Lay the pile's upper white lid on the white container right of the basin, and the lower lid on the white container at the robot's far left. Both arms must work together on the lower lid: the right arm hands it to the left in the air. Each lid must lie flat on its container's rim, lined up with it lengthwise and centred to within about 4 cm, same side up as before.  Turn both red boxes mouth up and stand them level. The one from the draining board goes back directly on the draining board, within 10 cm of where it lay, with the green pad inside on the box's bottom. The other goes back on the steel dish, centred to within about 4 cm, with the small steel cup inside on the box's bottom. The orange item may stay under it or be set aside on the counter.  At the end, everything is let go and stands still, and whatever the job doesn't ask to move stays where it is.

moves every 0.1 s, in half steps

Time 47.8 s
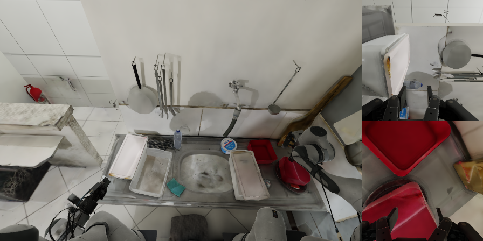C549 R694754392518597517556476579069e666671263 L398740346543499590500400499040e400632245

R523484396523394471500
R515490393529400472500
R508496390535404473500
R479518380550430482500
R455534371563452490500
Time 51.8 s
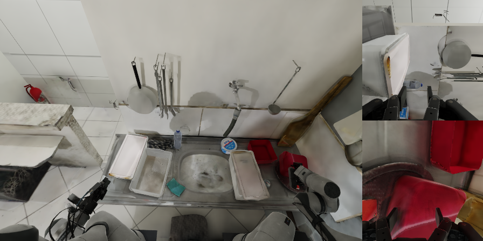C549 R695770377514577563492438578069e660694227 L398740346543499590500400499040e400632245

R544492611496502497500
R546492609494502497500
R543494601494502499500e542480612
R538494592494502501500e533480603
R534496578494502501500
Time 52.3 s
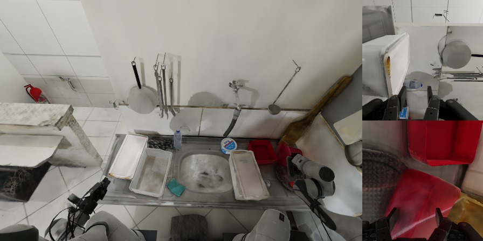C549 R700770395515578561491439579069e668694243 L398740346543499590500400499040e400632245

R527496553494502501500
R524494543
R521494536
R520494534e508472549
R518494534e508472549
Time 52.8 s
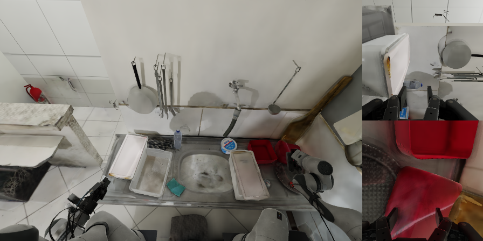C549 R702770401515578560492440580069e670694250 L398740346543499590500400499040e400632245

R516494534
R514492534494500499500
R514492532
R514492532
R514490528
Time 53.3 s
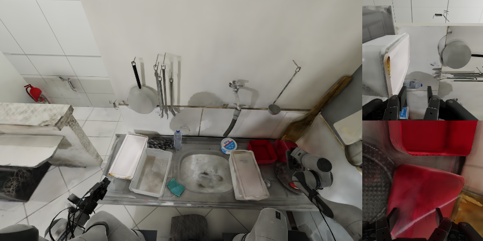C549 R703770404516579559492441581069e670693254 L398740346543499590500400499040e400632245

R509490527
R505490526
R503490526
R503490526
R503490526
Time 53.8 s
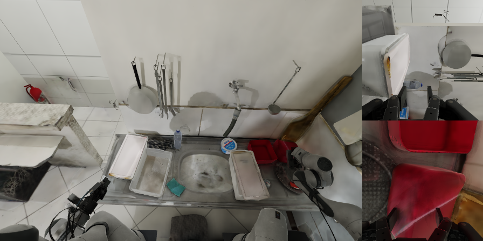C549 R704771404516580558493442581069e671693255 L398740346543499590500400499040e400632245

R501490524
R499490524
R497488525
R497488525
R497488523
R497476525494498501500
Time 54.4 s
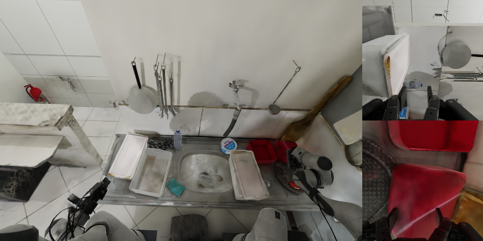C549 R705771404516580558493443582069e671691256 L398740346543499590500400499040e400632245

R497464527488500502500
R498452529482500500500
R498442531478500499500
R498436533480500499500
R498434534480498499500
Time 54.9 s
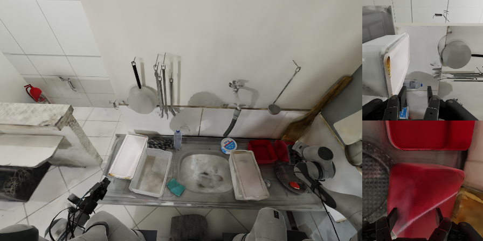C549 R705766405516587547497453588069e670685261 L398740346543499590500400499040e400632245

R499438538482498498500
R501444538482498498500
R501452536486498500500
R501458536490498499500
R501464536494496501500
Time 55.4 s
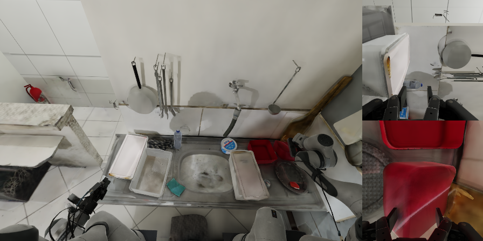C549 R705758408518591537498463593069e669678268 L398740346543499590500400499040e400632245

R498468534496496501500
R499470536496496502500
R497472537496496502500
R497472539496496502500
R495474541496496502500
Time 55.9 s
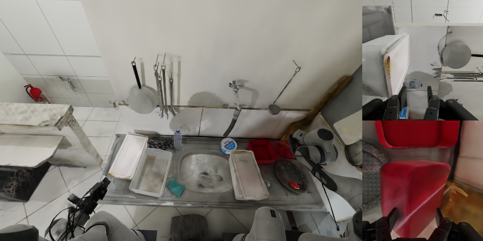C549 R706755410519592533499466594069e668676272 L398740346543499590500400499040e400632245

R495476541496496502500
R495476543496494502500
R493480543496494502500
R493482543496496502500
R491484543501496504500
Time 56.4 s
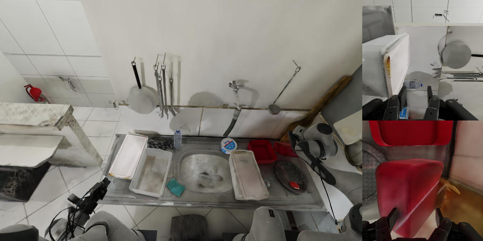C549 R706751413520593530499469595069e668675277 L398740346543499590500400499040e400632245

R491486543505494505500
R489488542509494505500
R491490539511492505500
R491492539515492504500
R491494539515492506500
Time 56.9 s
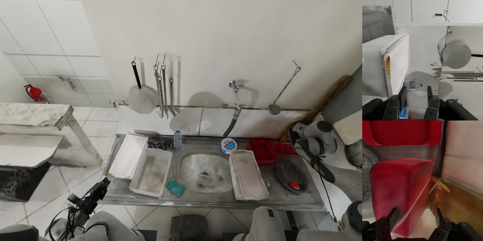C549 R706748418520592534498466594069e667674279 L398740346543499590500400499040e400632245

R491494543519492506500
R494494547525490505500
R494496549529490504500
R498498549529490502500
R499502542533490502488
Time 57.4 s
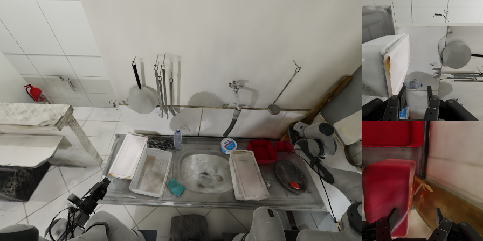C549 R705744425518586547496453588067e668677278 L398740346543499590500400499040e400632245

R501504538536488501488
R500506534538488501481
R500506532540490501490
R498484518542488499490
R497460504546488498500
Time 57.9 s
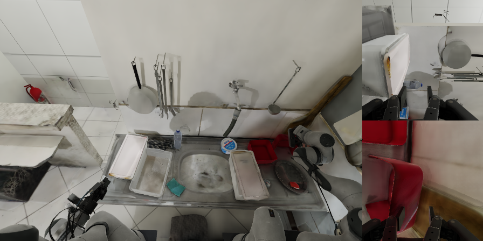C549 R706744432515573566492434575046e671686274 L398740346543499590500400499040e400632245

R494460467544490498500
R495468432542490499500
R492480408542490499500
R490488423532492500500e495520410
R485498427537492503500e492530418
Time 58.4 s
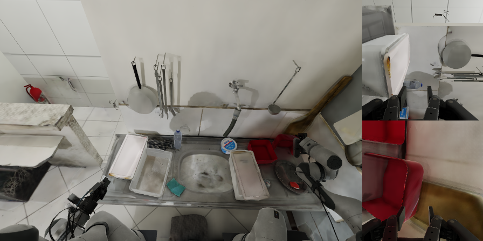C549 R707741421513555582490418556045e671694259 L398740346543499590500400499040e400632245

R481506434541492507500
R482522456546496514500
R487538473549500520500e496590482
R489540511541502519500e501584522
R495536539532502514500
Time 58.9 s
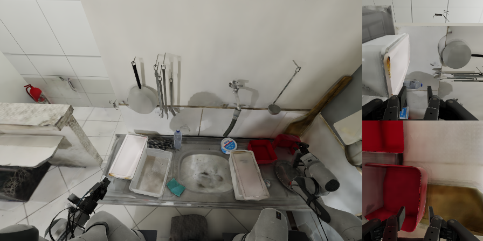C549 R704748413508535593499406535045e670703253 L398740346543499590500400499040e400632245

R503522556523502509500
R510508561515502506500e508520576
R515502555510502503500e507500572
R518498544506502501500
R520496534
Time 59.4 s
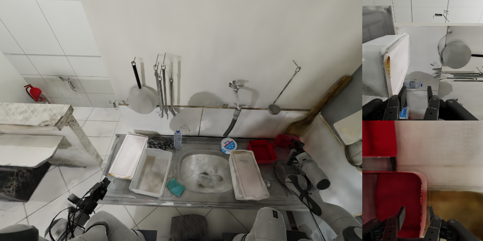C549 R703751422506528596503404528045e671708262 L398740346543499590500400499040e400632245

R519496526
R519496522
R519496520
R517496520
R514494516e502482528
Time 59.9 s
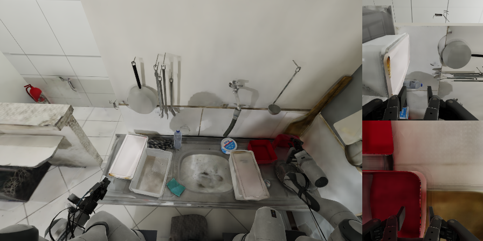C549 R703752425507527596504404527045e671708268 L398740346543499590500400499040e400632245

R514494512e501484522
R513492506e502486514
R516494502e501488506
R514494502e500490502
R510494503e500490500
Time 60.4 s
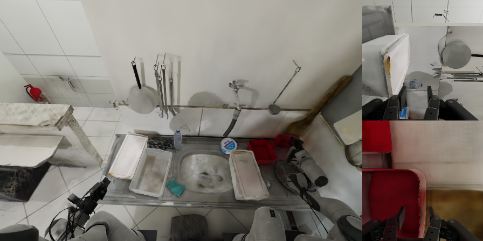C549 R705752426507527596504404527045e672706271 L398740346543499590500400499040e400632245

R506494503e502492498
R502494502e501496494
Re501500490
Re500504486
R500504498e500508484
